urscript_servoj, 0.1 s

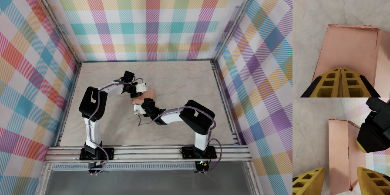R joints 55 106 46 20 26 -50, 315 10 50, 75 31 -59, 64 -11 76, 51. L joints -25 117 77 -19 26 58, 407 37 54, 23 -59 -78, -97 -7 -23, 0. Camera -162 0 963, 50 0 -86, -1 -100 -1
servoj([0.9546, 1.8535, 0.8028, 0.3539, 0.4483, -0.8677]) # right
rq_move(115) # right
servoj([-0.4309, 2.0405, 1.3475, -0.3370, 0.4563, 1.0200]) # left
rq_move(255) # left

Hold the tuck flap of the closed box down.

servoj([0.9408, 1.8800, 0.8057, 0.3601, 0.4361, -0.8894]) # right
servoj([-0.4338, 2.0415, 1.3457, -0.3424, 0.4525, 1.0200]) # left
